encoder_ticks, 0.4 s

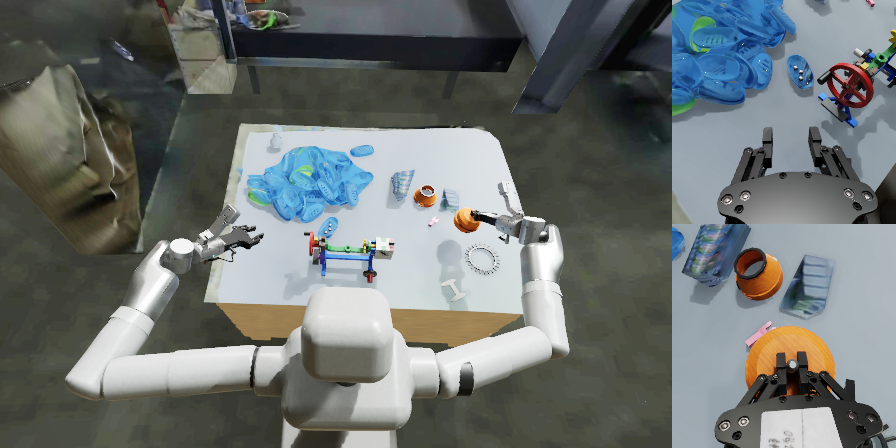R joints 58 67 -57 -61 73 41 28, 584 -471 169, 69 30 -66, 19 -95 -24, 10. L joints -53 98 64 -112 -77 16 -31, 432 289 250, 61 -61 -51, -68 -73 5, 33. Camera -122 19 1243, 51 1 -86, 3 -100 1
2704,2813,1396,1352,2874,2511,2367,10,1446,3159,2776,779,1168,2235,1690,33

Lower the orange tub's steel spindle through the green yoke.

2661,2884,1446,1243,3055,2572,2319,0,1443,3117,2777,798,1182,2171,1608,24
